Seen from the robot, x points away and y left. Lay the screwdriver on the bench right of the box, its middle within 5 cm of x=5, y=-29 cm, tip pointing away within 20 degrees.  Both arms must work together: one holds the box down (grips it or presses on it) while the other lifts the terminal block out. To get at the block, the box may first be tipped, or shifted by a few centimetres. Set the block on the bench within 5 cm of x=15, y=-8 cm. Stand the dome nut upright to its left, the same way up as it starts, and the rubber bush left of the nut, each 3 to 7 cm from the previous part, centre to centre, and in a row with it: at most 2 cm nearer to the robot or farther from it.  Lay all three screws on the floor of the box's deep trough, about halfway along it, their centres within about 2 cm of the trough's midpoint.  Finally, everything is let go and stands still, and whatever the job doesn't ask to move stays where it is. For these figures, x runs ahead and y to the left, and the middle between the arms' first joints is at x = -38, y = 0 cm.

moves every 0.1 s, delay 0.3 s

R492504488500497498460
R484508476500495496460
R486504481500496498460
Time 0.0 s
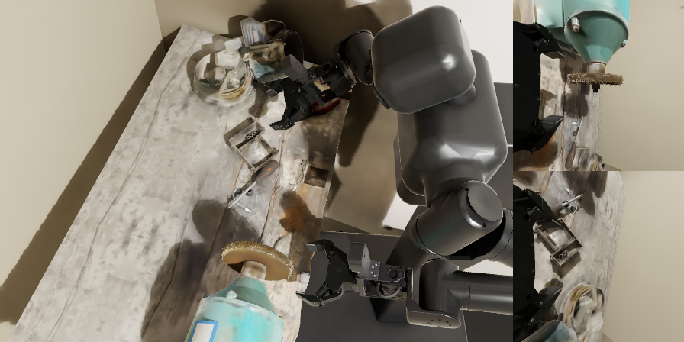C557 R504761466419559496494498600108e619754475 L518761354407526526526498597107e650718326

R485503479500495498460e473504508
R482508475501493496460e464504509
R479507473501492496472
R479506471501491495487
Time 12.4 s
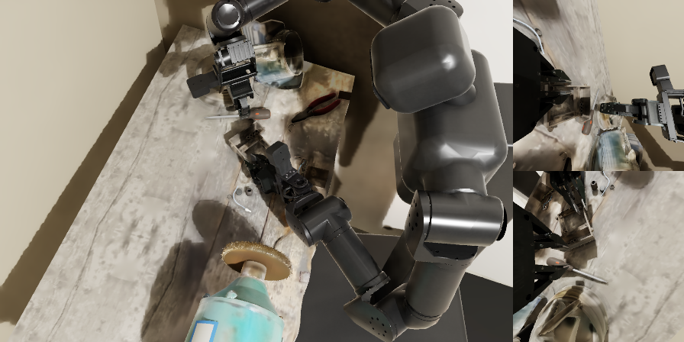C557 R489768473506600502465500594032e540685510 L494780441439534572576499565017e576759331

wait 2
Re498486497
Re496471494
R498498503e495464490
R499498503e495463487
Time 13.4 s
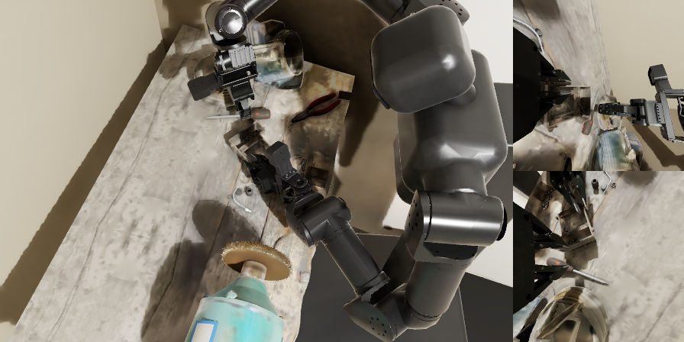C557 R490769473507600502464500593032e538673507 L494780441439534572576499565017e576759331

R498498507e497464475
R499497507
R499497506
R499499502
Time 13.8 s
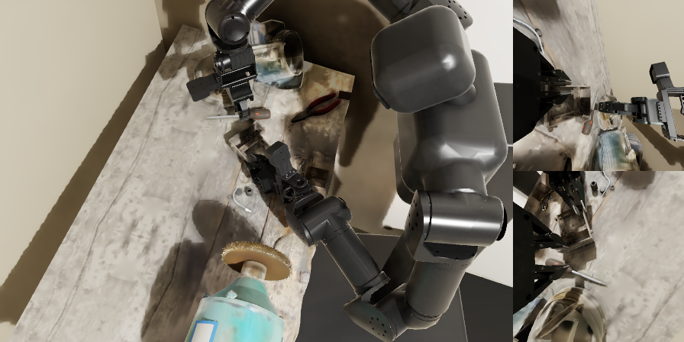C557 R489769472506600503464500593032e536662500 L494780441439534572576499565017e576759331

hold
hold
hold
R501499499499494500500 L500500500500500500484
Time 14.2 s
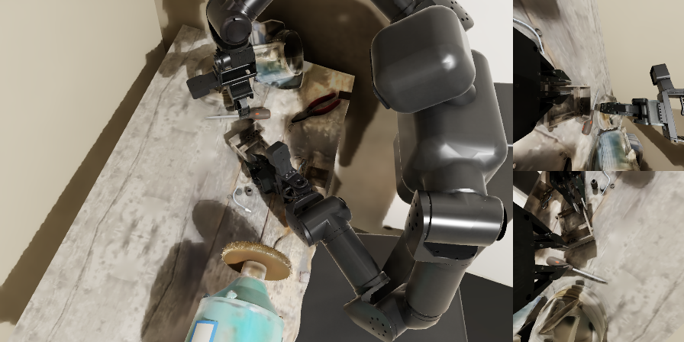C557 R489768473506600503464499593032e536658498 L494780441439534572576499565017e576759331

R502500498499488500500 L500500500500500500484
R502499497500484500500 L500500500500500500492
R502499496500482501500
R502500496500481501500 L499500499501500499500
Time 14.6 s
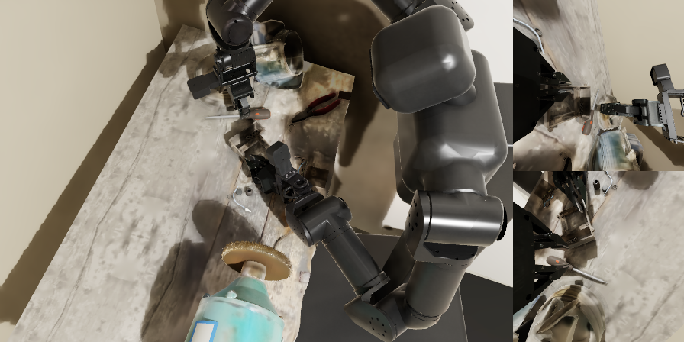C557 R490768474506600503459500591032e536657497 L494780441439534572576499565006e576759331

R503500496500480500500 L499500498502500497500e495498496
R503499496499480500500 L496500496502500497499e494498494
R503499495499481501500 L492500495502500499499
R502499496500481501500 L491500494
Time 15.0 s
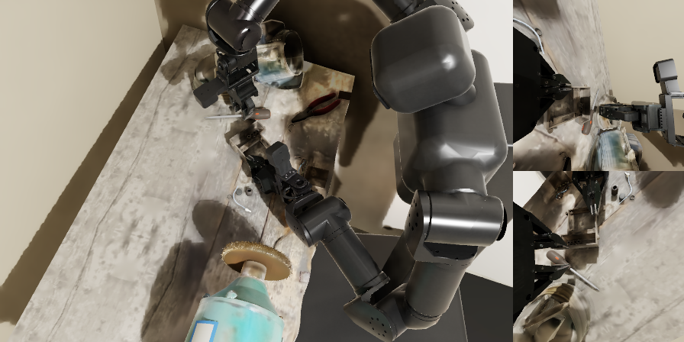C557 R491769473504600505437499577032e537656497 L494780441440534572576497565003e575759330

R503499496500481501500 L491500493
R503499497499481501500 L491500493
R504500497499481500500 L491500494
R504500498500481500500 L491500494
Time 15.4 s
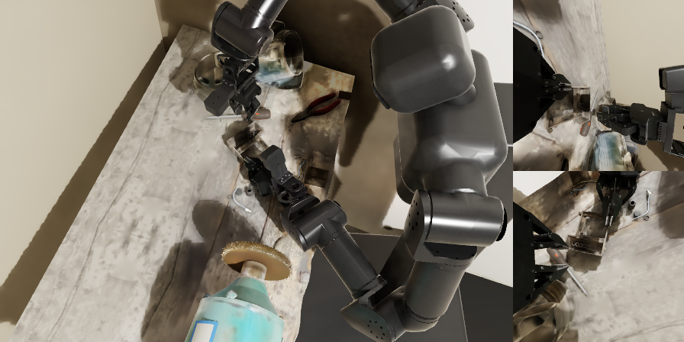C557 R491768472503600505420499560032e538655498 L492780440441534573576494564003e574758329

R504500498500481500500 L491500493
R504500498500481500500 L491500493499499501499e492497494
R504500498500481500500 L492500494498499502499e491497494
R505500499500481500500 L496500497496500504499
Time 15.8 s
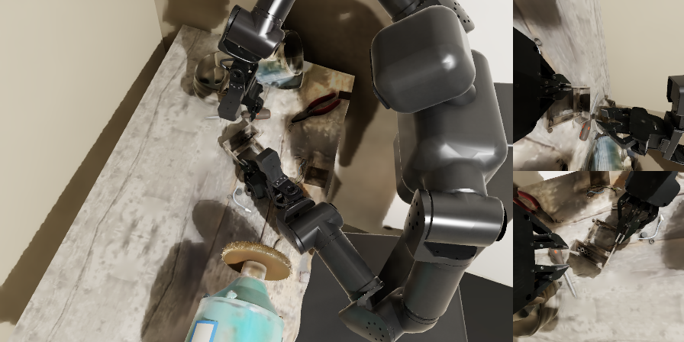C557 R492768470500600504405498532032e540653499 L489780437441534573576494564003e572758328

R505501499500481500500 L499500500495500505499
R505501499500481500500 L500500501497500503499
R504500499500481499500
R504500499500481499500
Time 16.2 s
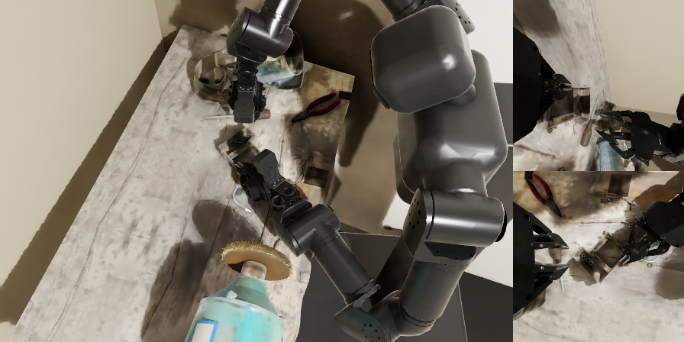C557 R493768469498600504400498504032e542651500 L486780436439534571576499565003e570757326

R504500499500481500500
R505501499499481500500
R505501500500481500500
R504503501500481499500
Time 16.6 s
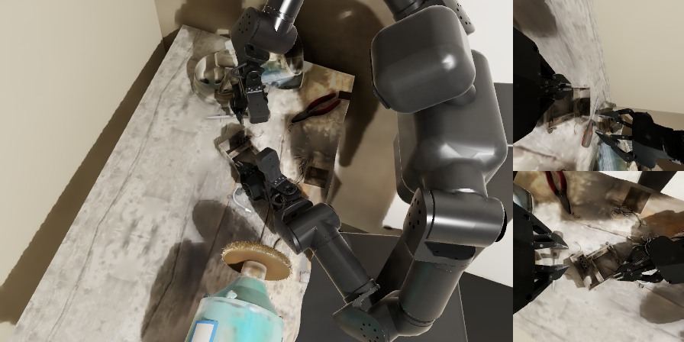C557 R494768467497600502403497476032e543649501 L486780436438534571576502565003e570757326

R504504499500481499500
R503507501500487500500
R503509501501492499500
R502509502501494499500
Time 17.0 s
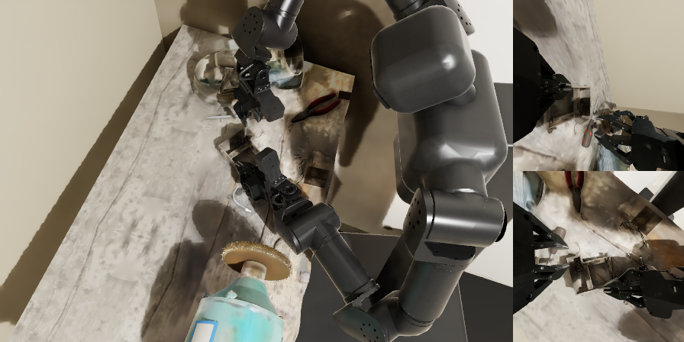C557 R496769466496600500413496450032e544649501 L486780436438534571576502565003e570757326

R502508501500494499500e498509505
R503508501500494499500e499509506
R502508500500494500500
R501505500500496500500
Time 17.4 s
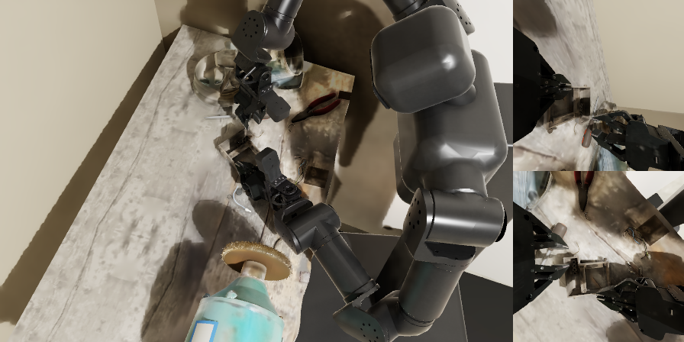C557 R496771466496600499420497440032e543650501 L486780436438534571576502565003e570757326

R501503501
R501501502
R501501501
hold
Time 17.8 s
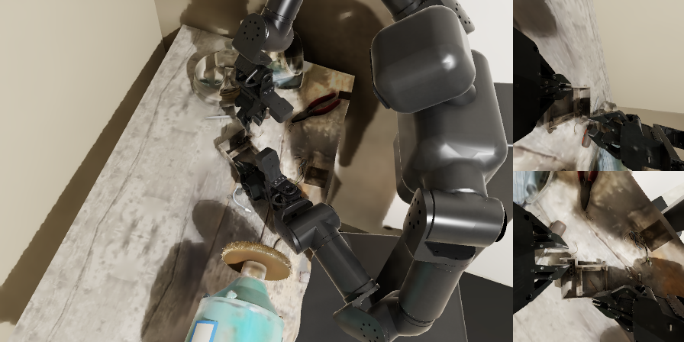C557 R497774466496600499424496435032e543652503 L486780436438534571576502565003e570757326

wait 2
R504504501498501502500
R506508501496501505500
R506512502494501507500
R502512503494500507500
R502510504495500505500
R502509502498501502500e506514514
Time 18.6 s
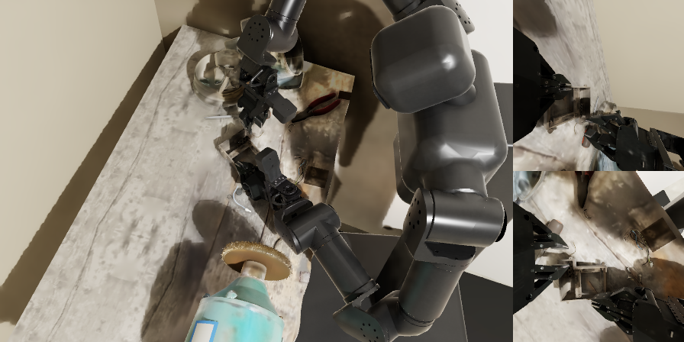C557 R498776466491599495424490435032e544654505 L486780436438534571576502565003e570757326

R502509501e503514510
R501508499
R501508500
R500507501
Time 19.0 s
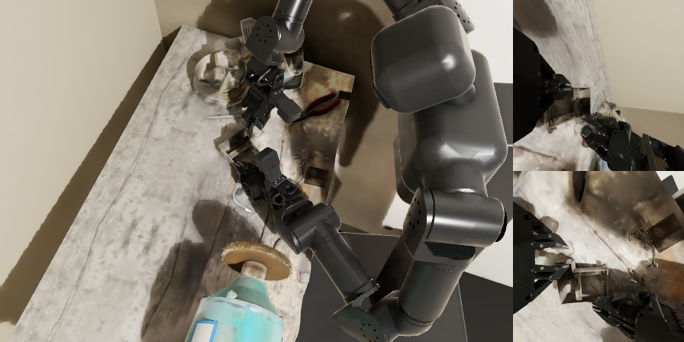C557 R498780467485598490425482436032e546657510 L486780436438534571576502565003e570757326

R501506501
R501506501e501508504
R502505501e502507505
R502503500
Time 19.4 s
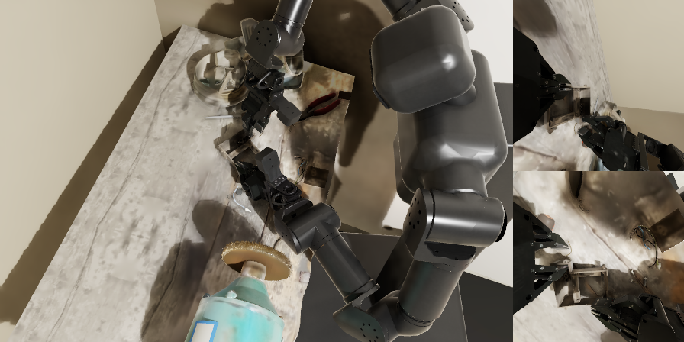C557 R498782467484598489425481436033e546660510 L486780436438534571576502565003e570757326

R502503500
R502503501
R502503501
R502502501
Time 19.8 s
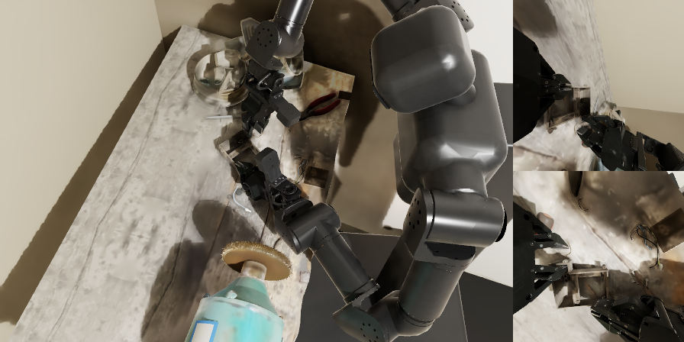C557 R497783467484598490425481436033e546661511 L486780436438534571576502565003e570757326

R502502501
R502503501
R502503501
R502502501
R502502501
R502503501
R502503501
R501502500
R501502499
R499502499
R498502498
R498502497
R498503497
R497503496
R496502496
R496503495
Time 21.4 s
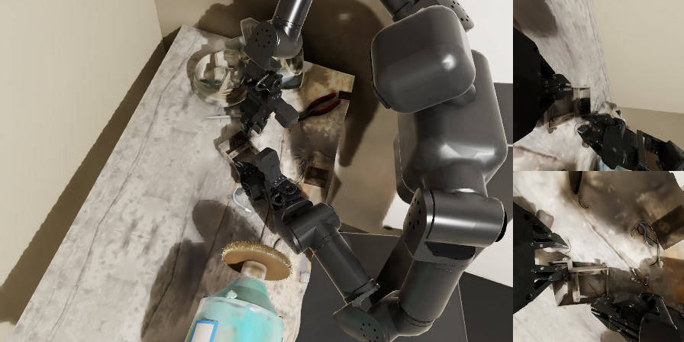C557 R496783466484598490425482436032e545662511 L486780436438534571576502565003e570757326

R500500500
R500500500
hold
hold
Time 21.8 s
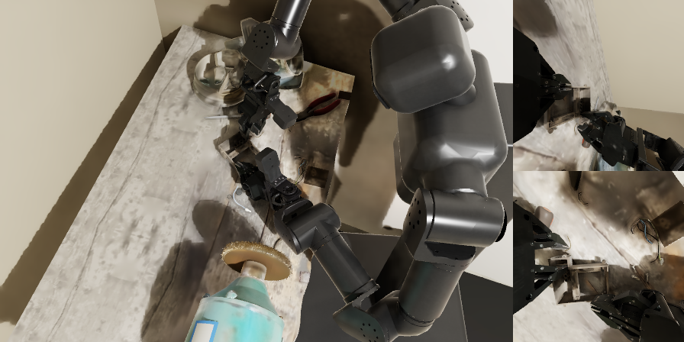C557 R495783465485598490425482436032e544662510 L486780436438534571576502565003e570757326

hold
hold
R500497499
R500494500
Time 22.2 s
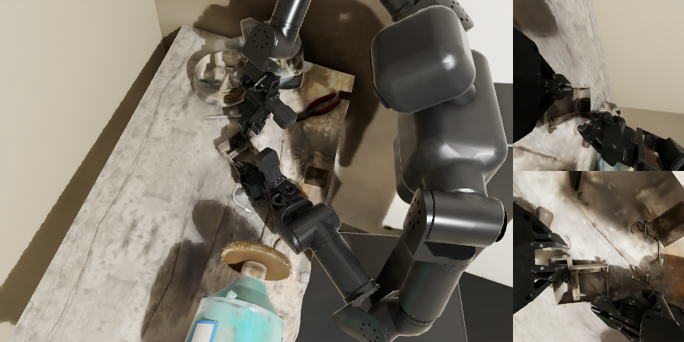C557 R495783465485598490425482436032e544662510 L486780436438534571576502565003e570757326

R502493501503500497500
R505495502505500494500
R503496501504500495500
R503496503505500495500
R504497504506500494500
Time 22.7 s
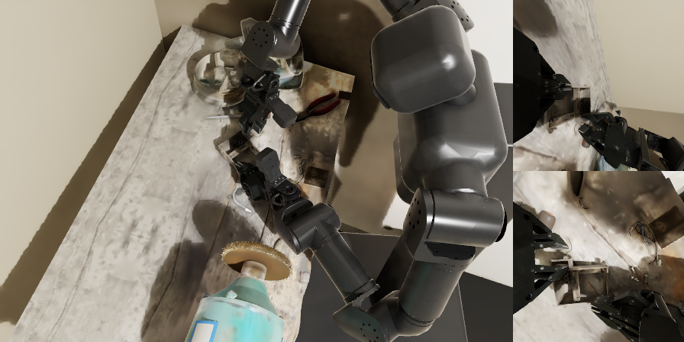C557 R497782466489599493424487436032e544661509 L486780436438534571576502565003e570757326

R502497503505500494500
R500498501502500497500
hold
hold
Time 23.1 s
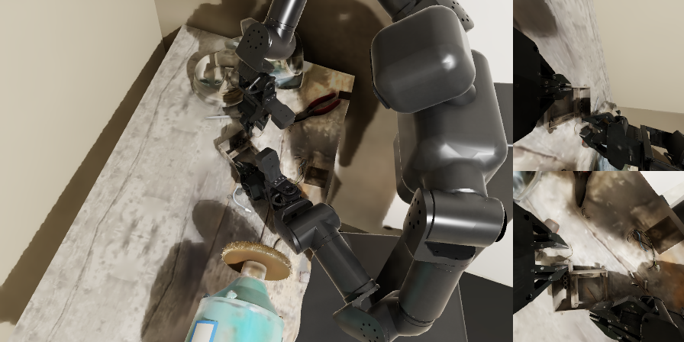C557 R498780467497600500423498436032e542659506 L486780436438534571576502565003e570757326

hold
R501502499
R502503499
R501505500
R501506500
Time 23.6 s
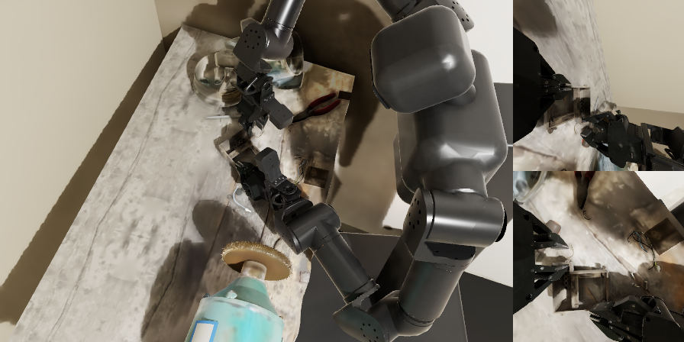C557 R498780467499600501423500436032e541659505 L486780436438534571576502565003e570757326

R500506501
R500505501
R499503500
R499501499
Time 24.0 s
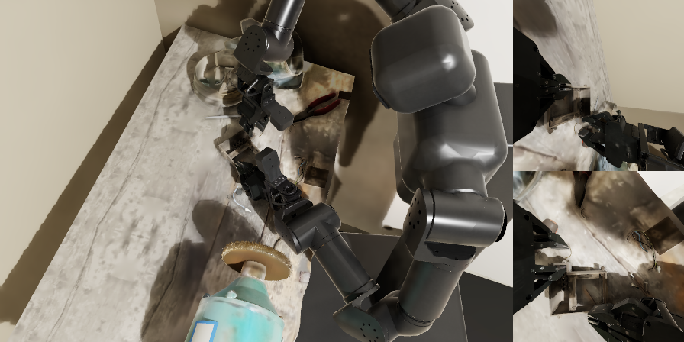C557 R499782467499600501423500436032e540660505 L486780436438534571576502565003e570757326

R496500496
R493500493
R492500493
R494500495
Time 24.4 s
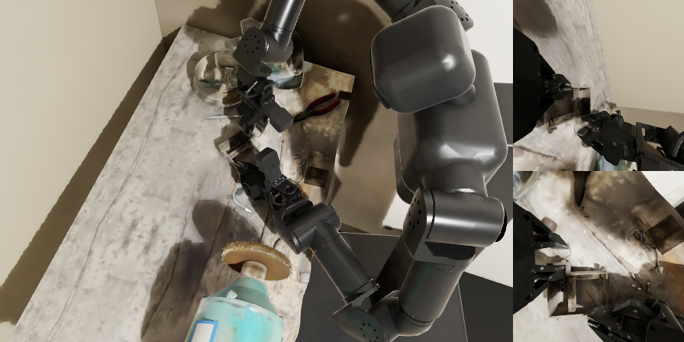C557 R498783467499600501423500436033e539661504 L486780436438534571576502565003e570757326

R497498497
R499496499
R498482498
R496469495
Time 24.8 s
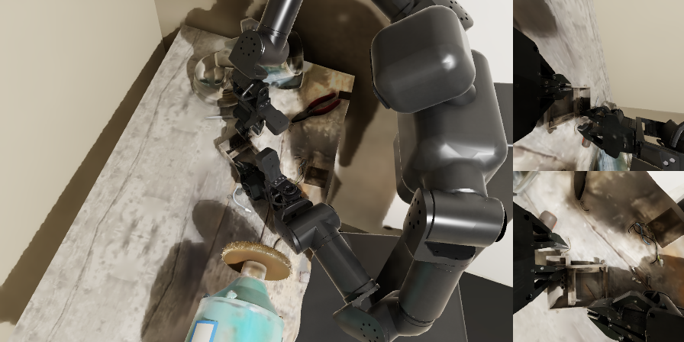C557 R496783465499600501423500436033e538661502 L486780436438534571576502565003e570757326

R488475491
R485489489
R486498490
R490500492
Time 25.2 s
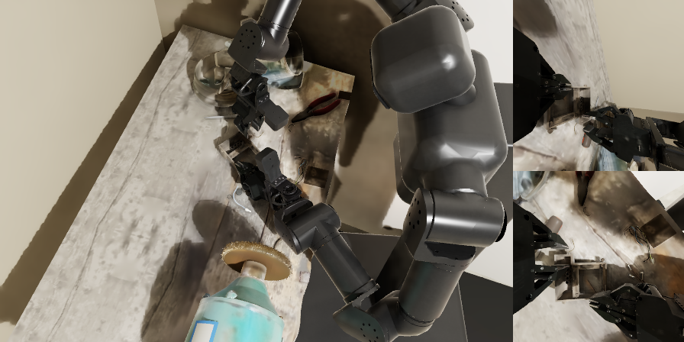C557 R495776463499600501423500436033e539658502 L486780436438534571576502565003e570757326

R492500494499500499500
R493499495
R493499495
R494500495
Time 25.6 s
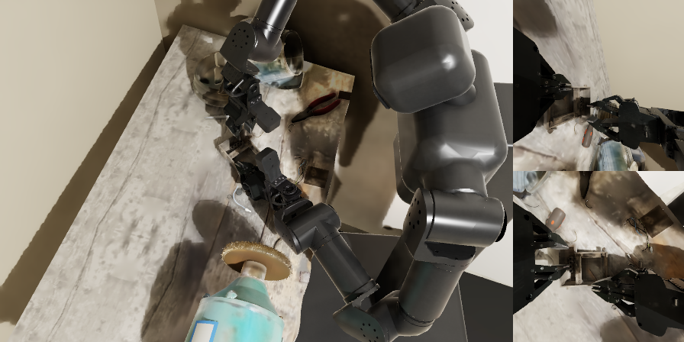C557 R490774460499600501423500436033e537658500 L486780436438534571576502565003e570757326

R495500495
R495499496
R497499497
hold
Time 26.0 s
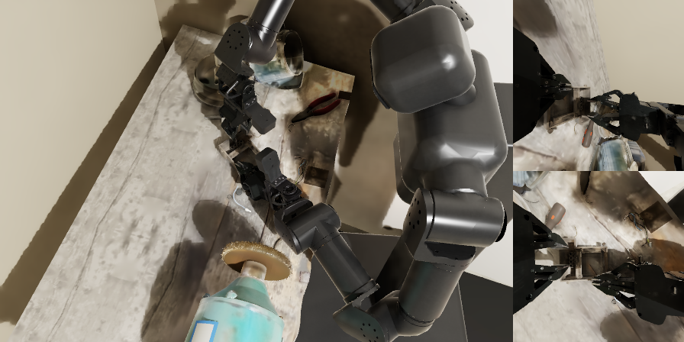C557 R487774458500600500423500436033e536659498 L486780436438534571576502565003e570757326

hold
hold
hold
R501504498500499500514
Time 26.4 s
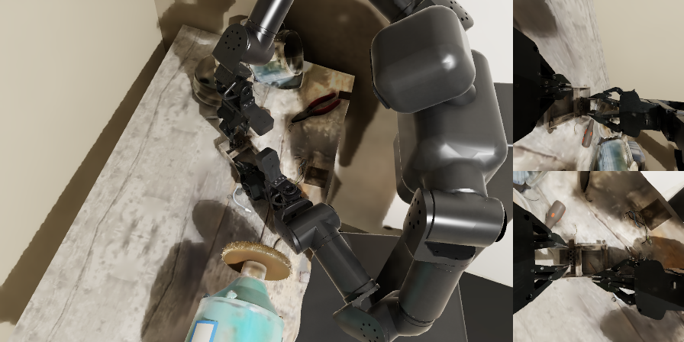C557 R486774457500600500423500436033e535659497 L486780436438534571576502565003e570757326

R502509496500499500514
R501513498500499500509
R499513502
R498509502
R499508502
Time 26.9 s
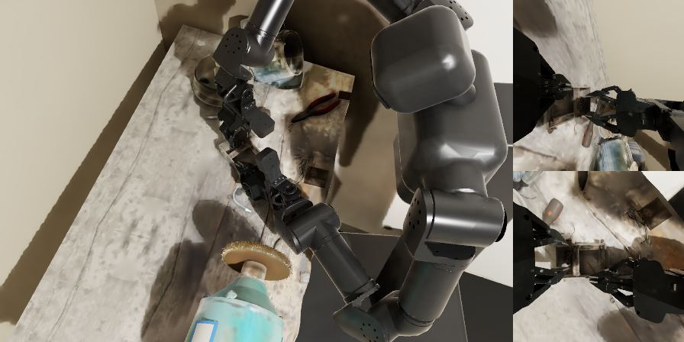C557 R487776456500600500424500435044e534660497 L486780436438534571576502565003e570757326

R499508501
R500509501
R500508501
R500508502
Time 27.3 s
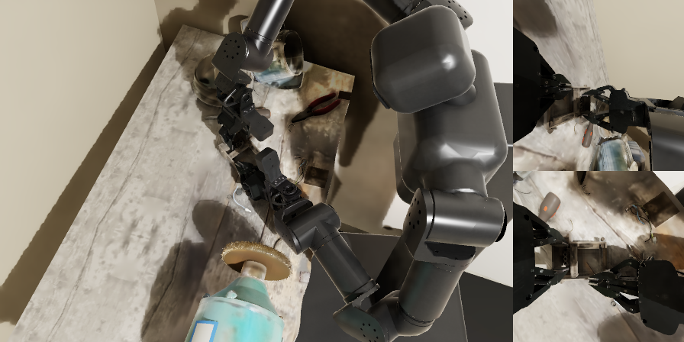C557 R486780456500600500424500435045e533663496 L486780436438534571576502565003e570757326

R499508502
R499507502
R500504501
R500502501
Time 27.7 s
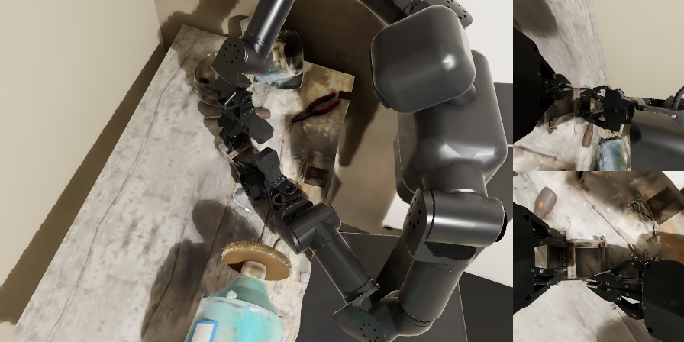C557 R486783456500600500424500435045e532665495 L486780436438534571576502565003e570757326

hold
hold
R500501501500500500484
R500501501500500500484
R501501501500500500488
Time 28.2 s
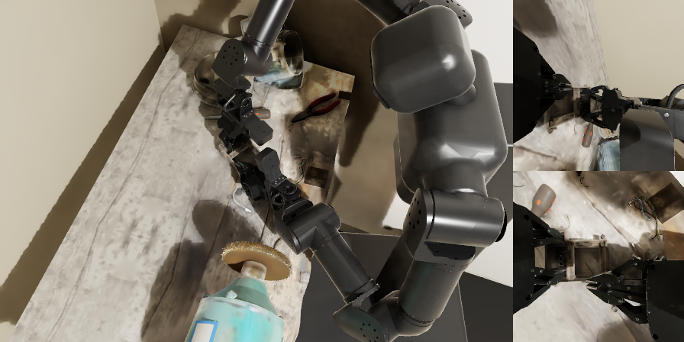C557 R486784456500600500424500435045e532666495 L486780436438534571576502565003e570757326

R501501501500500500489
R501501501500500500489
hold
R501498501
R501496501
R501482500
R501468498
R488467489500496501490
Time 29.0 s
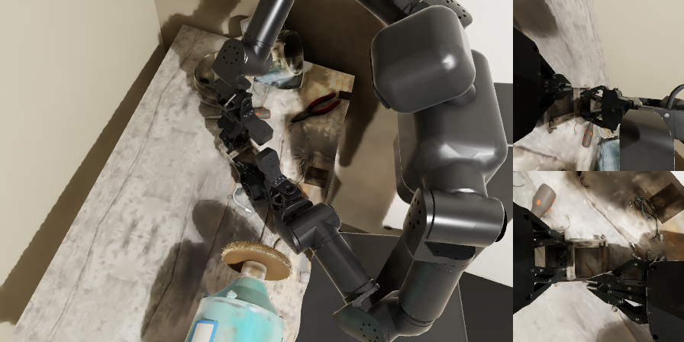C557 R486784456500600500424500435041e532665495 L486780436438534571576502565003e570757326

R478474480500492501490
R478483481500493501490
R477492481499493500490
R474498478499491500490
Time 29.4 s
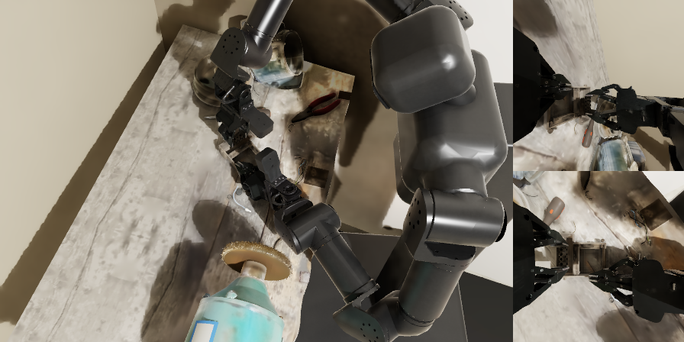C557 R485774454501600501427501432041e533661495 L486780436438534571576502565003e570757326

R473500477500491501490
R474505478500492500490
R474509478500492500490
R477510480500493500490
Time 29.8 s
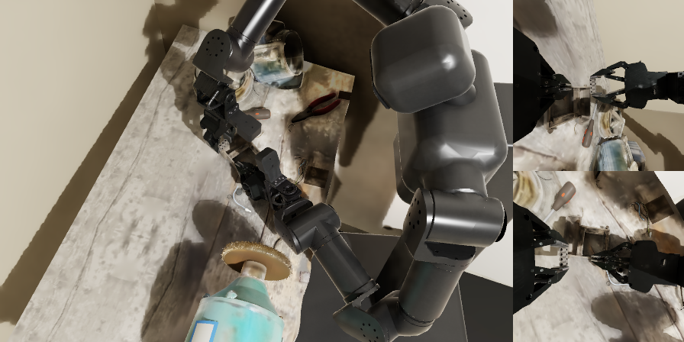C557 R475771446500600500435500424041e529664488 L486780436438534571576502565003e570757326

R487506488499496500490
R493510495
R496514498500499501490
R499515497e498518502
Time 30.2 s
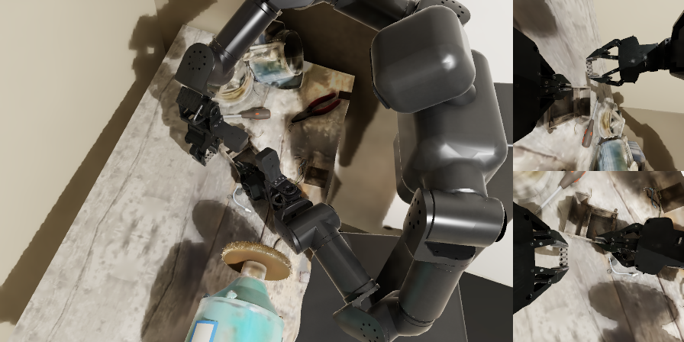C557 R466774439501600500444501417041e523672479 L486780436438534571576502565003e570757326

R499512498e499518504
R499510497
R499507498
R498506499
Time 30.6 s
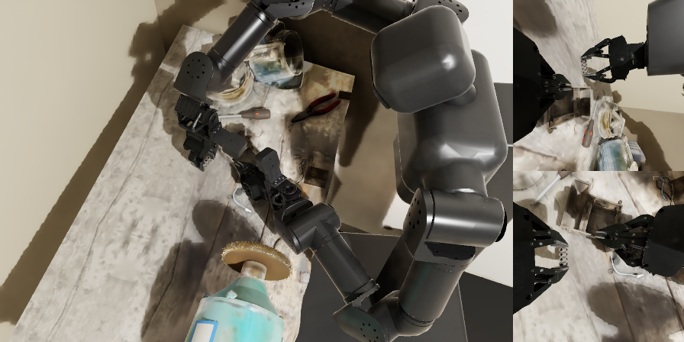C557 R465780438500600501445501416041e522677477 L486780436438534571576502565003e570757326

R498506499
R498506498e500512502
R499505498e500512503
R499503498
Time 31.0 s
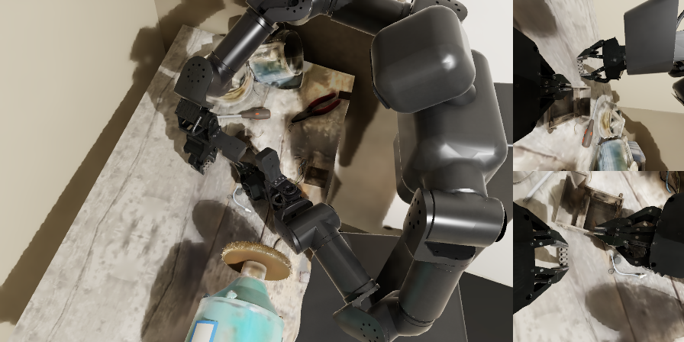C557 R464783438500600500445500417041e522681478 L486780436438534571576502565003e570757326

hold
hold
hold
hold
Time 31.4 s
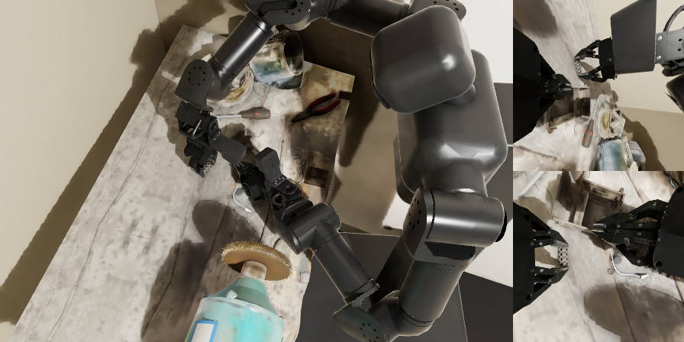C557 R464785437500600500445500416041e522684478 L486780436438534571576502565003e570757326

R499499500500500500514 L500500500500500500515
R499498500500499500510 L500499500500500500515
R500490500500499500507 L507488492501499500512
R500481500 L514476484
R506479495 L520479478502497501500
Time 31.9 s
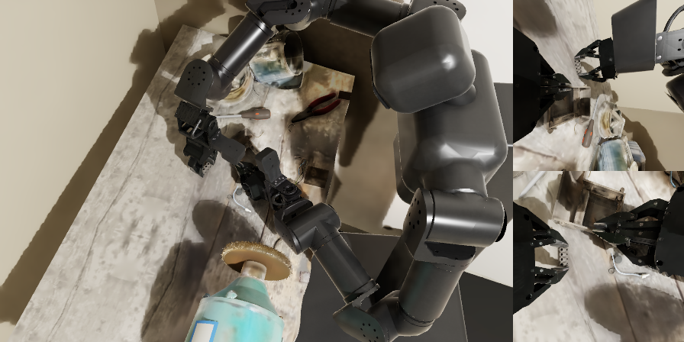C557 R464785437500600500445500416046e522683478 L486780436438534571576502565009e570756326

R513483490499499500500e504488512 L523487475502495502500
R519487488e505490512 L527496473502495501500
R511492492 L517497483501497500500
R513495491500498500500 L517499483501496500500
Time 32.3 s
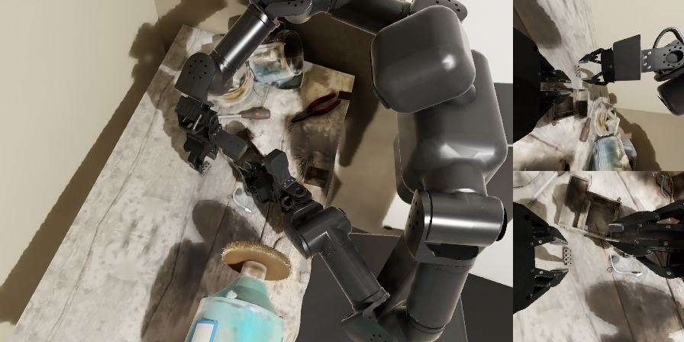C557 R466779437500600501446500416050e523680480 L491773429435532569573502568016e575755320

R518497489500498500500 L520495478502495501500
R522498487500497500500 L527499473502495501500
R513498493 L517499483501497501500
R513499493 L518500483501497500500
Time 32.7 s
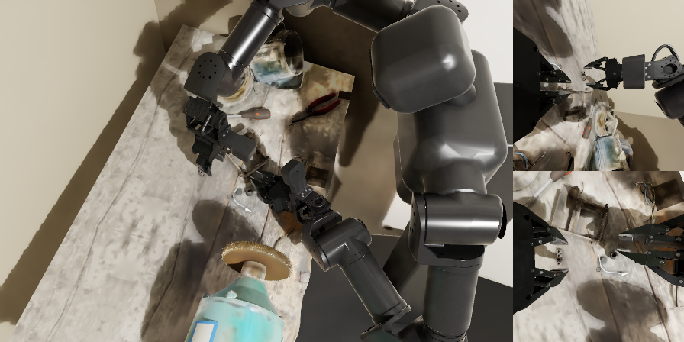C557 R472777433500600500447500415050e524677483 L499771420430530565569502573016e584753312

R517500490500498500500 L520496477502495501500
R523500487500497500500 L526498473502494501500e531481480
R514499492 L517499484501497500500e521488489
R514499492500498500500 L518500483501497499500
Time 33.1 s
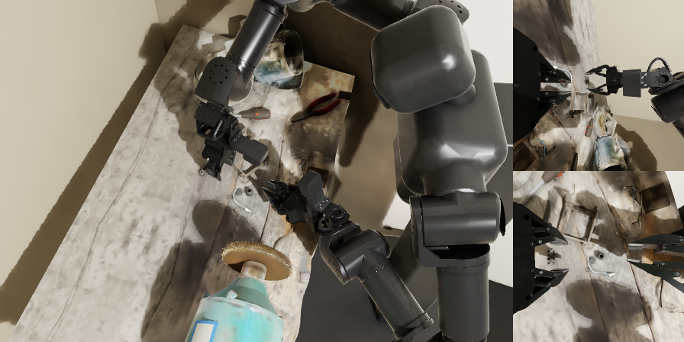C557 R478776429500600500449500414050e525674484 L506770412426527561564501577016e592748304

R517500490 L520497476502495501500
R521500488500498500500e501500502 L525499475502495501500
R515499491e501501502 L518500484501497500500
R512501493500498499500 L514500487500497500500
